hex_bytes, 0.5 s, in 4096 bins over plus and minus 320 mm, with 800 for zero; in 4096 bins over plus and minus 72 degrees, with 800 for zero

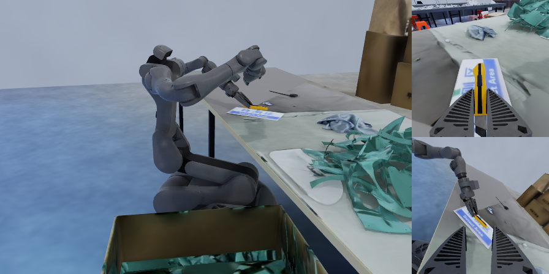R 238 358 1821, 11 46 88, 88 -46 13, 58. L 261 568 2121, 71 59 -38, -47 1 -88, 26. Base. Camera 619, 0 34 94, 100 0 0

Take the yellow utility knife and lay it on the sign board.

8008008008008008007FA7CF80D81A7FA7F5802FFF800800800
